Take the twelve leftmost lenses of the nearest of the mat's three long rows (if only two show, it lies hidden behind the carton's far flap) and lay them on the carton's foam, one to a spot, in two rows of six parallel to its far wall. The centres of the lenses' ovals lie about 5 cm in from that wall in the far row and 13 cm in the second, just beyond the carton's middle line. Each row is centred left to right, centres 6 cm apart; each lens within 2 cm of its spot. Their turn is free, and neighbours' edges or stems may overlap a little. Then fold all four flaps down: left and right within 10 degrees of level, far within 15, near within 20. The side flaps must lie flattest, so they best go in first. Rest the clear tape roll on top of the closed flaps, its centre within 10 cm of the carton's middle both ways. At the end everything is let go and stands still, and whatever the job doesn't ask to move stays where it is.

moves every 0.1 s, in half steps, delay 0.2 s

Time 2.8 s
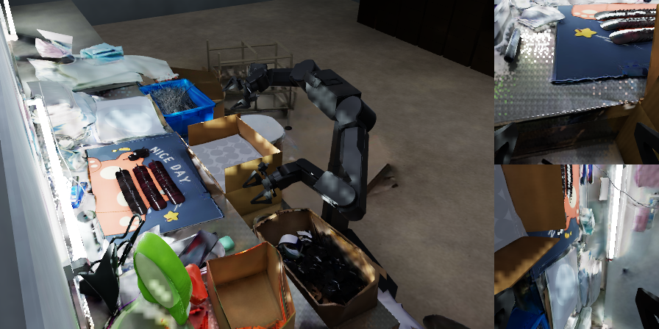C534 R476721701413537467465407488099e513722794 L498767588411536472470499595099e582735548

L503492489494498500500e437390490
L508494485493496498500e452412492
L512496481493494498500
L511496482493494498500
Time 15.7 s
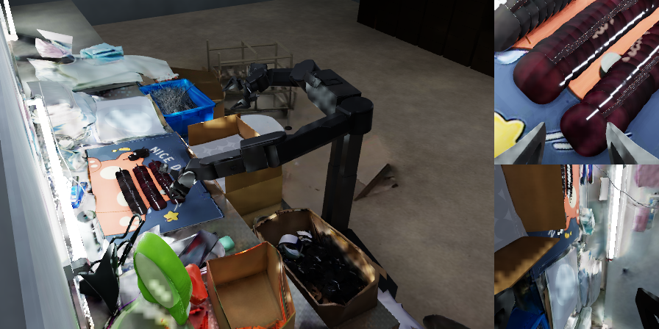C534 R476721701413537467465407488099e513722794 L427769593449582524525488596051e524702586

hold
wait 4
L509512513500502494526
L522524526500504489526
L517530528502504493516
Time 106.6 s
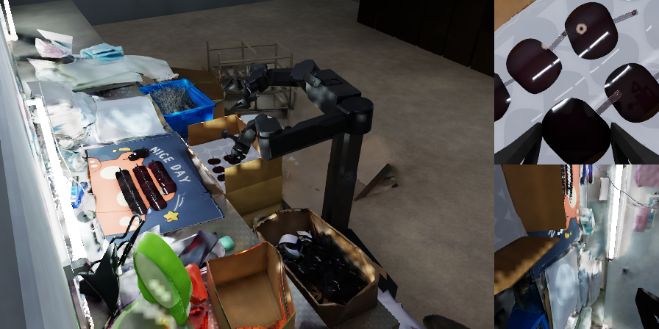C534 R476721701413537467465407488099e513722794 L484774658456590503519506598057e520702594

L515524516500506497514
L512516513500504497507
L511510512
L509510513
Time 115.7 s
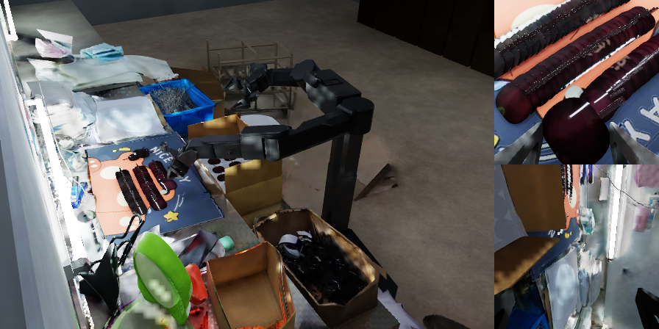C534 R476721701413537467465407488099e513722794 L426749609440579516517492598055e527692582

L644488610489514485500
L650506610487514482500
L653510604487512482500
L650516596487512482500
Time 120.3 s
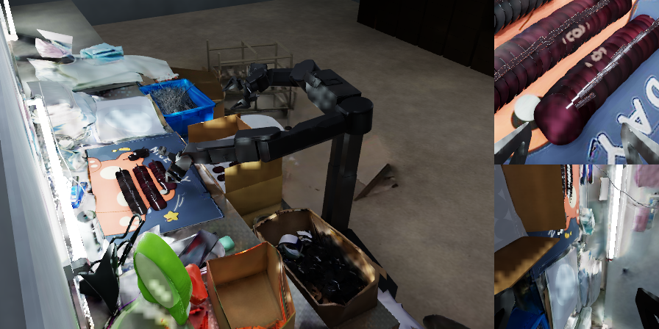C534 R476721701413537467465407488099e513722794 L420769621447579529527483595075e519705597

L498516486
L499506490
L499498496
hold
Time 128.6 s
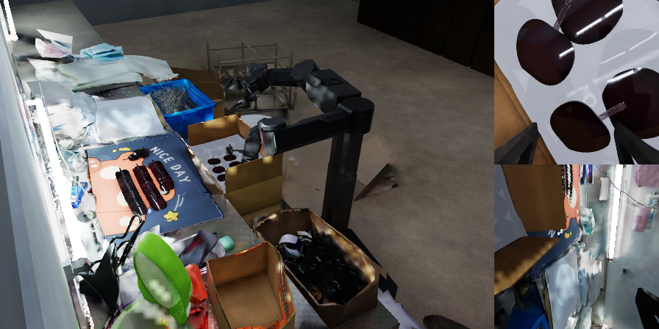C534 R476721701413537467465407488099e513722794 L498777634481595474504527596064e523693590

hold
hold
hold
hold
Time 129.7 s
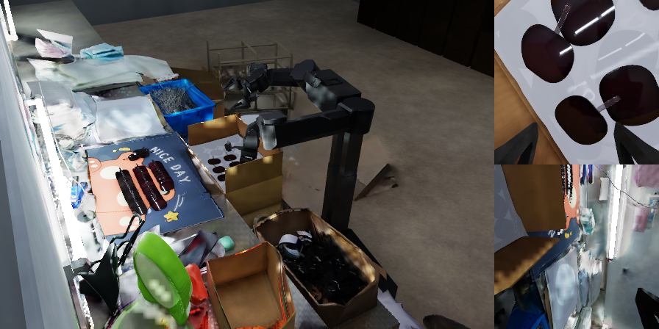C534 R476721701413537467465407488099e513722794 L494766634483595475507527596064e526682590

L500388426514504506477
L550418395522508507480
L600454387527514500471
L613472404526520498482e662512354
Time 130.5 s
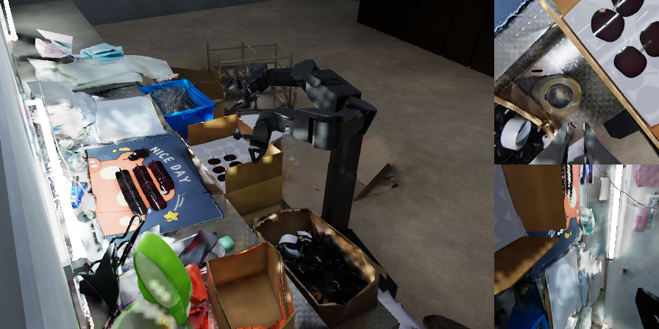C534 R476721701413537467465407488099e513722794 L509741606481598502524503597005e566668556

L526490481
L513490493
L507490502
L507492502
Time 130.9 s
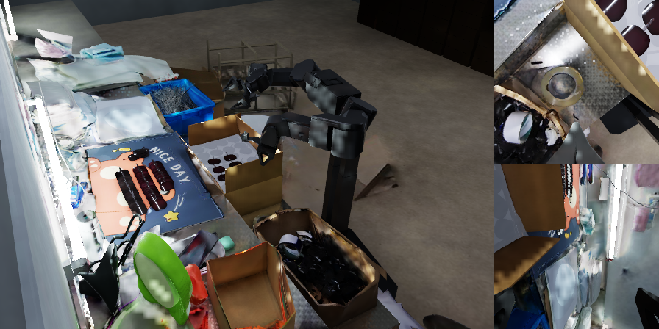C534 R476721701413537467465407488099e513722794 L513740602481598506525499597000e577669550

L507492502
L507492502
L506494500
L504496499
L503498497
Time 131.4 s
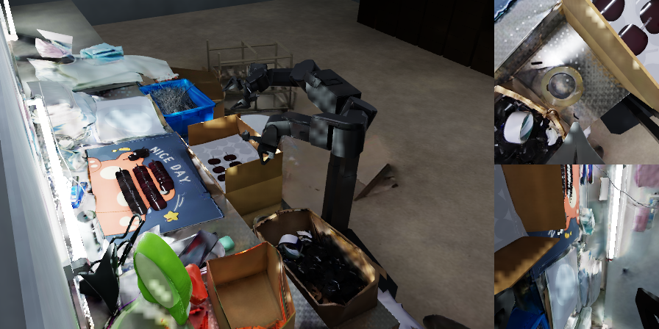C534 R476721701413537467465407488099e513722794 L514740602480598506526499596000e578669550

L501498499
hold
hold
hold
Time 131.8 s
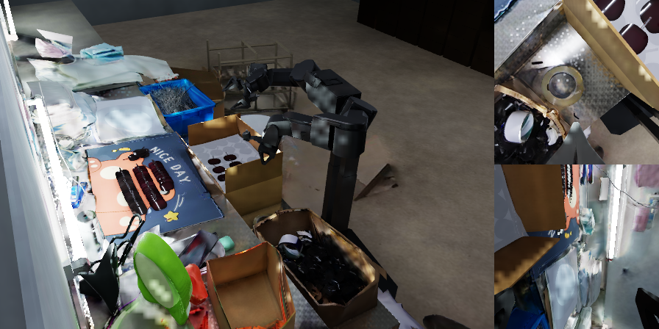C534 R476721701413537467465407488099e513722793 L514739602480598506526500596000e578669550

R497504494499500496500e497502497
R489512483495498488500e488504490
R480522464491494478500e476504476
R464532443486492467500e459508461
R455540424482492457500e447506445
R449546411482494448500e438502432
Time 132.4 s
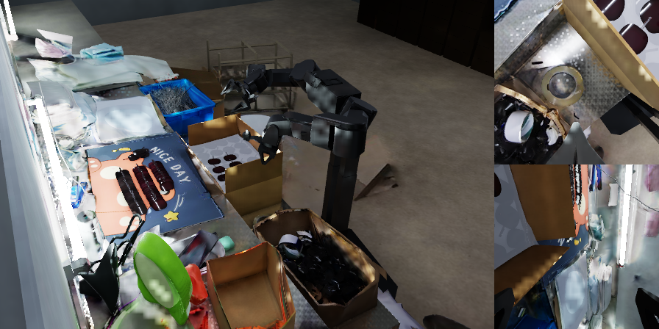C534 R475725695421547460453412491099e509722789 L514739602480598506526500596000e578669550

R447546394483494445500e428494419
R446546384484498444500e426484408
R446548379487502441500e428472398
R445544374490506444500e431462389
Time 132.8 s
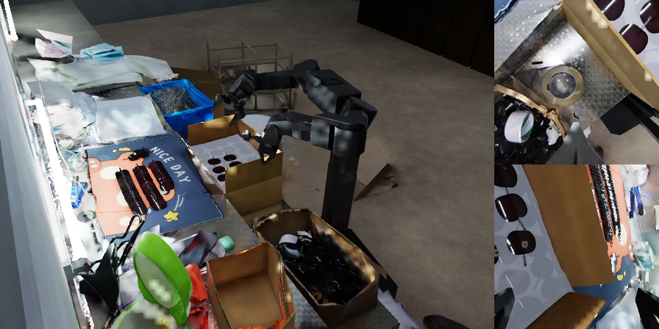C534 R467736671451569446419442499099e495721772 L514739602480598506526500596000e579669550

R439540377494510449500e437450384
R436534383498516456500e446438379
R424528393502524463500e456428378
R419518403503528470500e468420380
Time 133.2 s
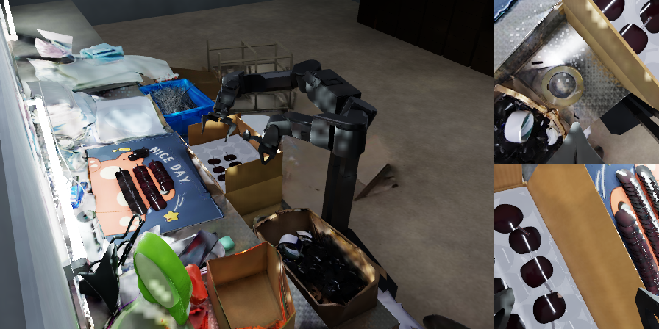C534 R461744648474578443404472505099e485713753 L514739602480598506526500596000e579669550

R410506417504534480500e480416383
R404494434503538489500e492416391
R402482449503538497500e501420401
R403470462503536503500e508426411
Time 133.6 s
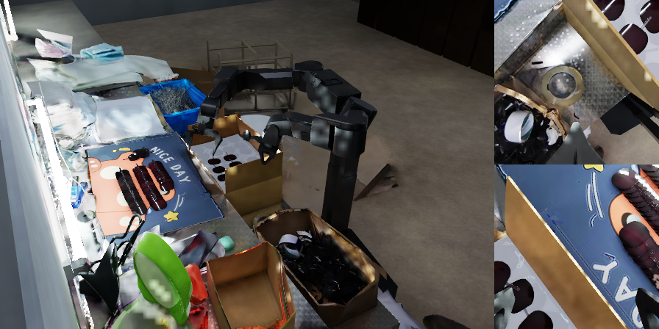C534 R448746629479582447403491525099e480699730 L514739602480598506526500596000e579669550

R412460472501532507500e515434424
R423456481500526508500e515446440
R441460489500520508500e513458455
R459470497498514507500e508474473
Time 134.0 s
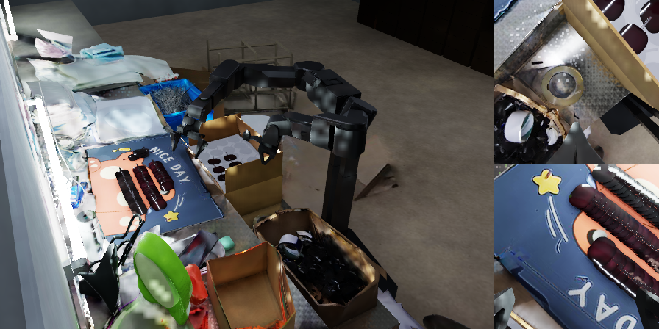C534 R433741622468582453410490543099e481687716 L514739602480598506526500596000e579669550

R480482499500506503500e505486487
R490490501
R493492498
R496492498
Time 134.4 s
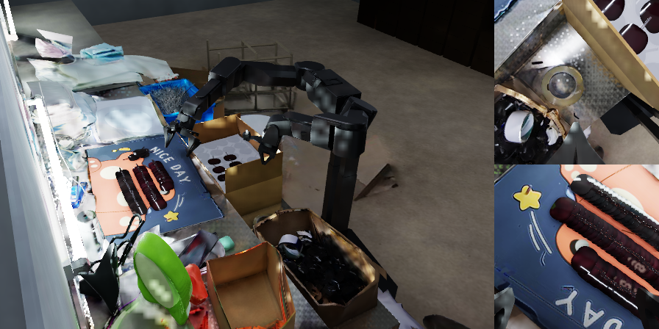C534 R428738622463581454413489549099e482683712 L514739602480598506526500596000e579669550

R496492498
R497492497
R497494497
hold
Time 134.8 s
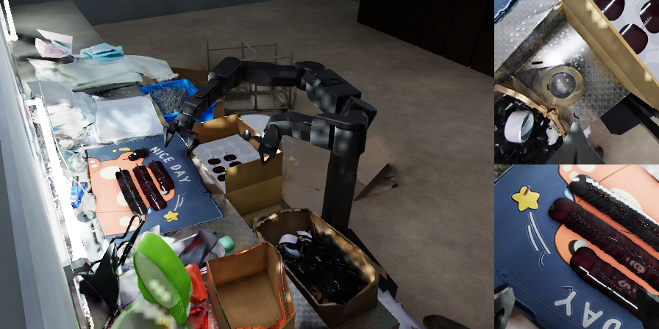C534 R428737622463581454414488549099e482683711 L514739602480598506526500596000e579669550

hold
hold
R490524498
R482546495
R468590492501502499488
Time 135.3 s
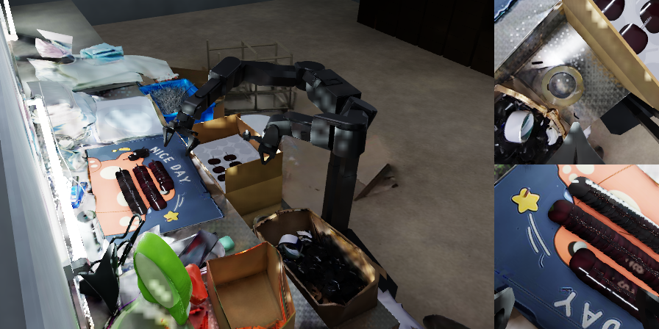C534 R427737621463581454413488549099e482685709 L514739602480598506526500596000e579669550

R462636491504502496488
R459652497506504495486
R457632501506504497493
R459594505504506499493
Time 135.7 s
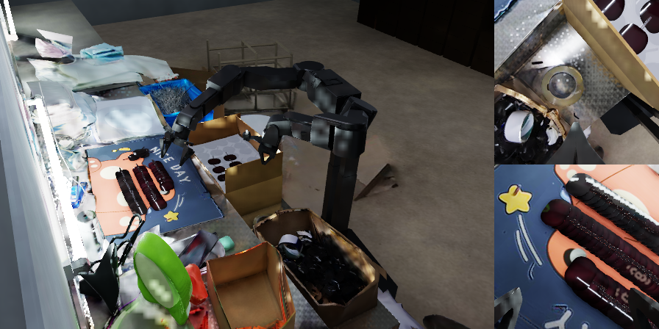C534 R422755617464581453412489547084e483693701 L514739602480598506526500596000e579669550

R464576508504508499500
R480560510503506500500
R490554512
R500540511
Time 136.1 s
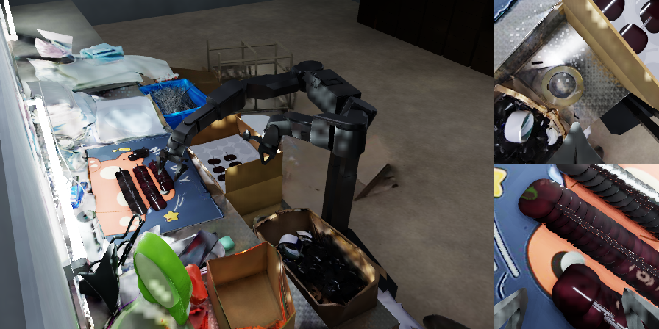C534 R416767616463581454413488548077e485703691 L514739602480598506526500596000e579669550

R501530510
R507522505
R508522503
R510522502
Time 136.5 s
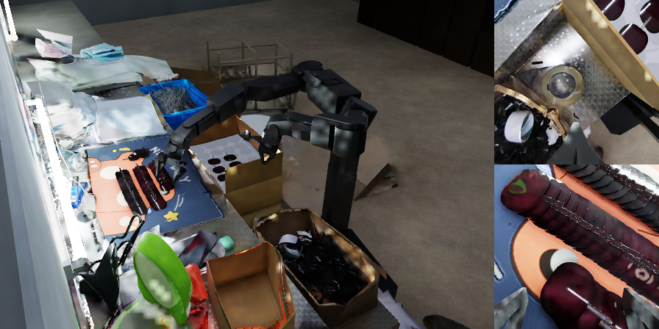C534 R415769618463581455414488550077e486705690 L514739602480598506526500596000e579669550

R508522503
R507520502
R506514500
R503504500
hold
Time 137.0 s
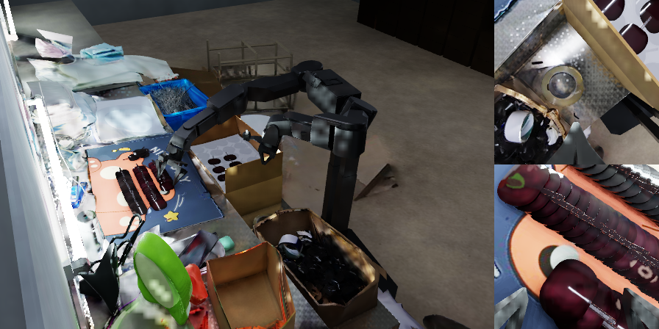C534 R415772618463582456414488549077e486706690 L514739602480598506526500596000e579669550

hold
R505508493498488504500
R505514490495476510500
R497522503498488504500
R488520514
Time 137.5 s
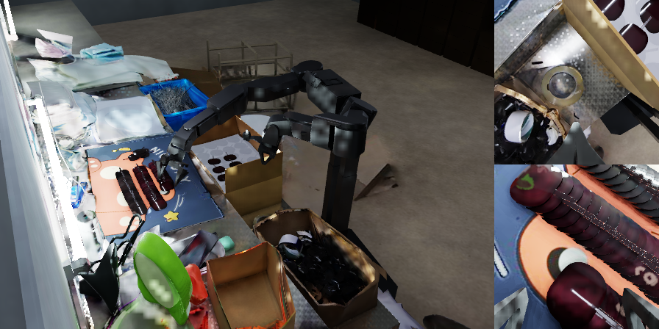C534 R418773615466579449409486539077e486707689 L514739602480598506526500596000e579669550

R488510508
R493508504
R496506501
R494504503
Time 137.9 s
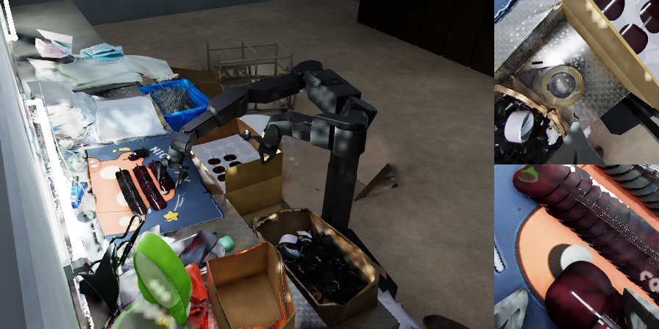C534 R417775617466579450409486539077e487709688 L514739602480598506526500596000e579669550

R494502503
R493500504
R496502504
R497502503
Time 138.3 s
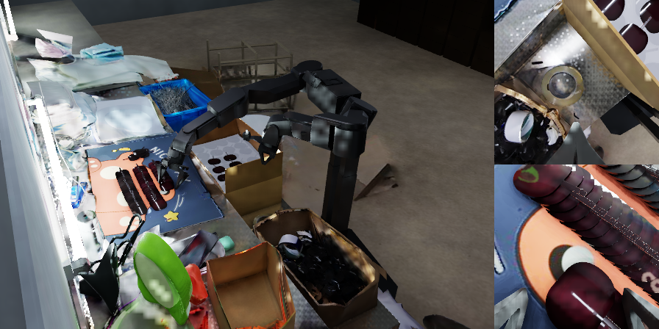C534 R417776616466580450409486539077e487709687 L514739602480598506526500596000e579669550

hold
hold
hold
R500502500
R500504500
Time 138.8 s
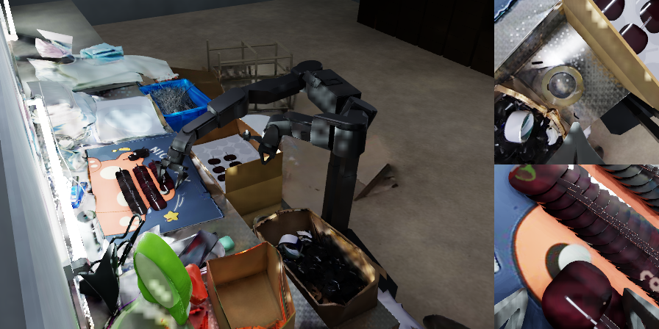C534 R416776617465580450410486540077e487709687 L514739602480598506526500596000e579669550

hold
hold
hold
hold
hold
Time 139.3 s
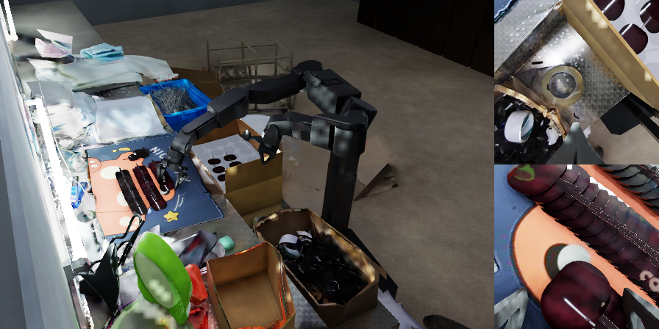C534 R416776617465579450410486540077e487710687 L514739602480598506526500596000e579669550

hold
R500504500
R501506499
R500506500
R503506500
R503506500
R504506499
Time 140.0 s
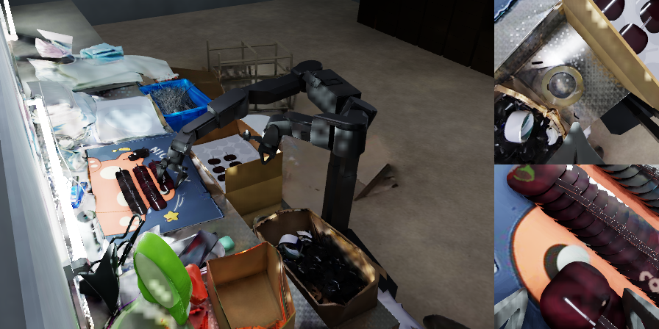C534 R416776617465579450410486540077e488710686 L514739602480598506526500596000e579669550

R503506500
R504506499
R503506500
R503506500
R503506500
R503506500
R503506500
R503506500
R503506500
R504506499496498501495
R503504500492498500495
R511506498496496498494
R509504498497498497494
R510504496499498499494
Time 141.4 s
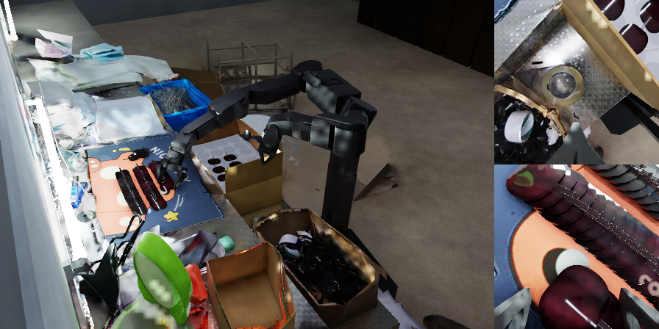C534 R415776616464577447410486541071e487710687 L514739602480598506526500596000e579669550

R504502499499498499494
R504504499499498499494
R501502501499500499494
R497502508499502499494
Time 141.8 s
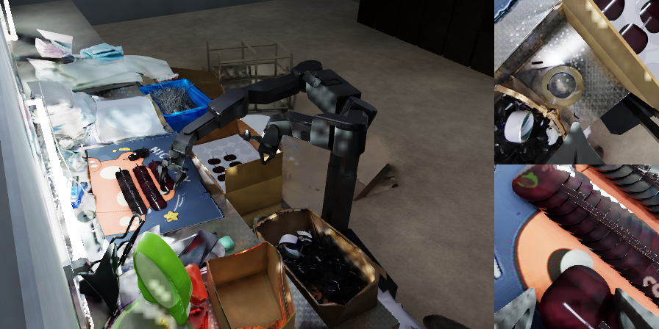C534 R417777615465577446409487539061e487710688 L514739602480598506526500596000e579669550

R500502503499500499494
R500502503500500500494
R498502504500502500495
R500500503500500500495
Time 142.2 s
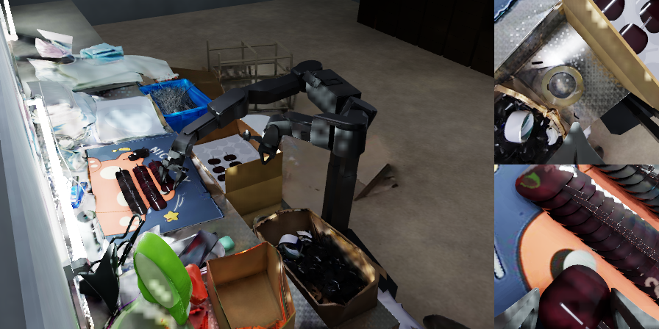C534 R417777615465577446409487539057e487710688 L514739602480598506526500596000e579669550

R500502503500500500507
hold
hold
hold
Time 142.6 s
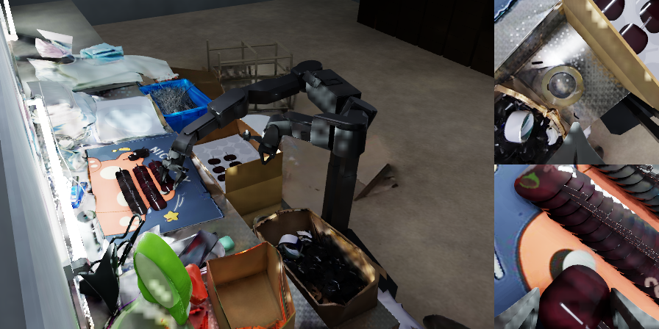C534 R417777615465577446409487540057e487710688 L514739602480598506526500596000e579669550

hold
R497486497
R496474490500500503500
R489458488498500507500
R487444482497498508500
R487438480497498508500
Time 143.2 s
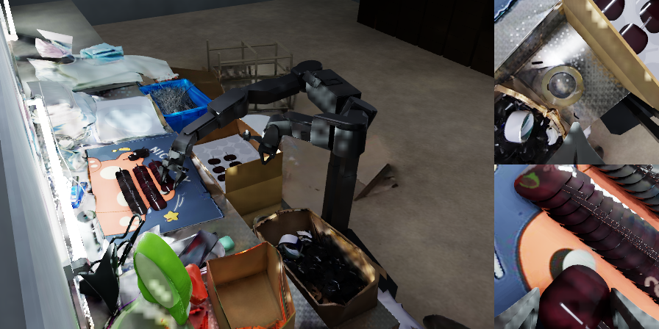C534 R417777615465577447409486540057e487710688 L514739602480598506526500596000e579669550

R481430479495500510500
R481434479495500510500
R484444482495500510500
R485456487495502507500
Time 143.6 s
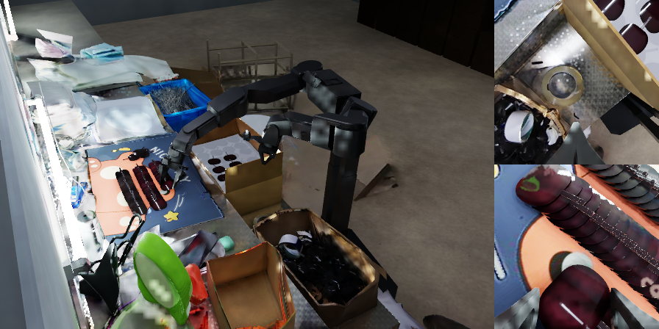C534 R416774615464577447409485540057e487709688 L514739602480598506526500596000e579669550

R488456487495500507500
R489456485495500507500
R489456485497500506500
R495464486
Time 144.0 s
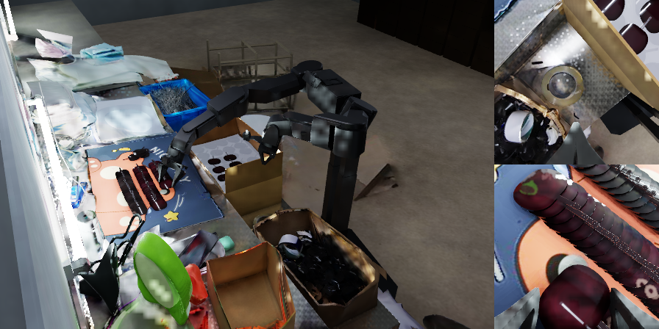C534 R415773615463576447410485541057e487708688 L514739602480598506526500596000e579669550

R496480490
R500494494
R499496496
hold
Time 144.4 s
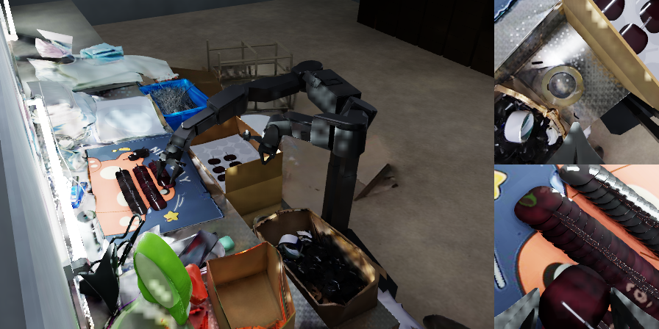C534 R414769614462575446410483540057e487706688 L514739602480598506526500596000e579669550

R496498501
R497500503
R497500503
hold
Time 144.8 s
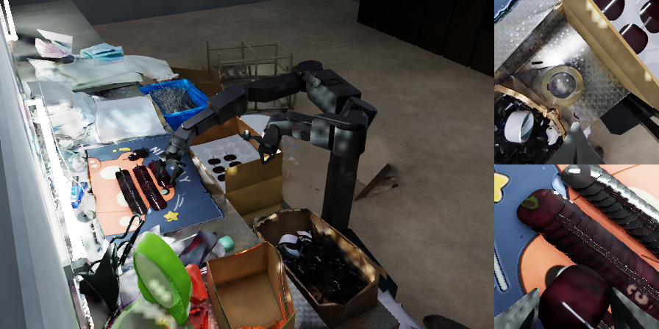C534 R414768613462575446410483540057e487706687 L514739602480598506526500596000e579669550

R497500503
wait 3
R514476506500500500508
R525452512
R560408518499490499500
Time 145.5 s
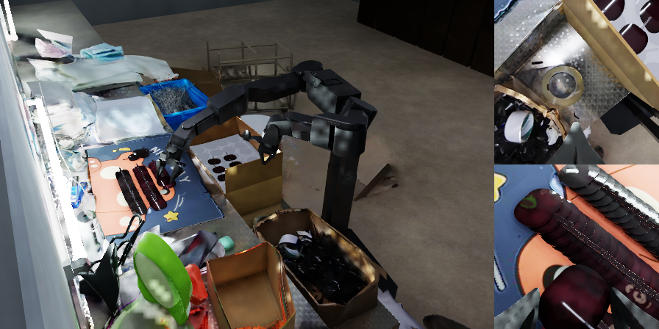C534 R413767614458575448412481544057e486703691 L514739602480598506526500596000e579669550

R571384530497496497500
R591398558497510494500
R601420584499526493500
R605466615502540490500
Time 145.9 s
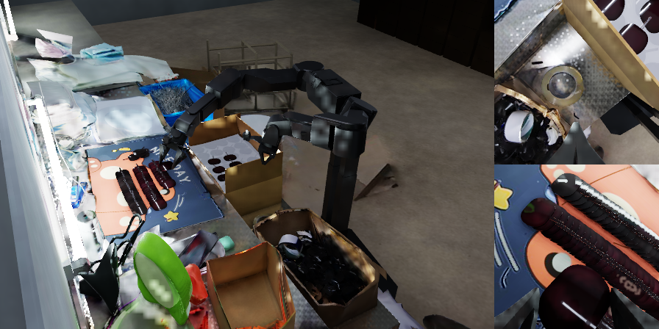C534 R419748623454574451415481550057e482692709 L514739602480598506526500596000e579669550

R602488635502550490500
R597496642502554490500
R595502636503552489500
R586502617502546490500
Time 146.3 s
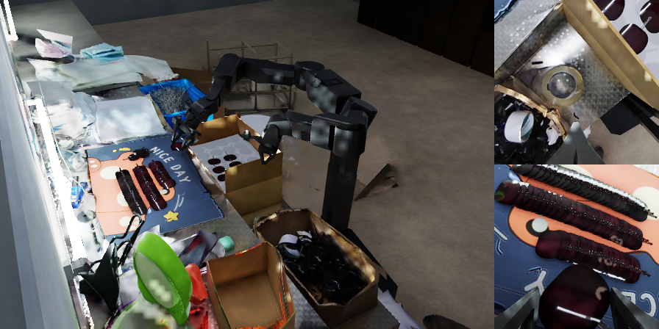C534 R430743650441576473443484580057e481684728 L514739602480598506526500596000e579669550

R572502611500546492500
R563534607500540492500
R550566611500538494500
R539620578500522492500
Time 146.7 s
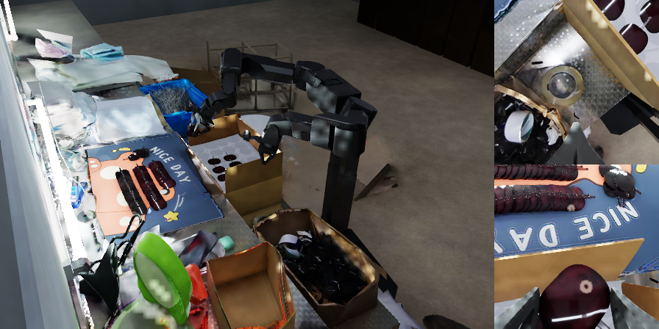C534 R441743675438579498477485596057e482687740 L514739602480598506526500596000e579669550

R534654542502502487500
R524632527502498490500
R512594525
R503560519
